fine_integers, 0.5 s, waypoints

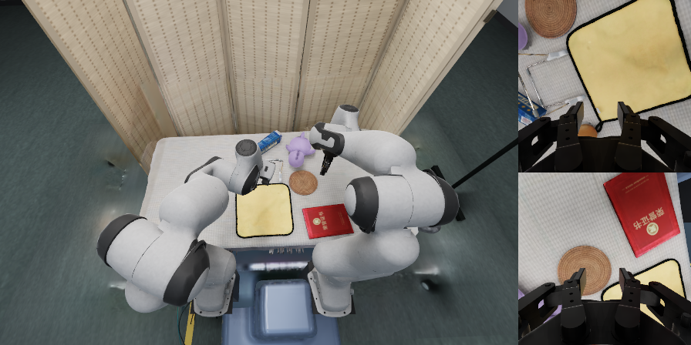R 435 -250 203, -16 9 -98, -92 34 18, 42. L 364 64 216, 19 -7 -98, -92 33 -21, 42. Camera -172 40 1135, 53 1 -85, 0 -100 -1
43479,-24964,20275,17395,-25072,-2526,4222,36419,6393,21603,-17317,24651,-2620,4183

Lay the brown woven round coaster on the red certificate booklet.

53904,-23797,8237,12950,-26520,-4686,4202,40497,-12518,10261,-13115,26453,-4547,4179
